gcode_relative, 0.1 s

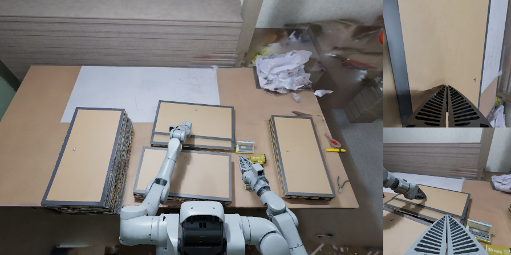R 399 -249 279, 87 26 -42, 28 -96 0, 0. L 738 27 71, 66 -22 -72, 72 -7 69, 0. Camera -92 50 1379, 53 -2 -85, 0 -100 3

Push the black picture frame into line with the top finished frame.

T2 G91 G1 X0.0 Y0.1 Z-4.5 A0.0 B0.0 C0.0 S0.6
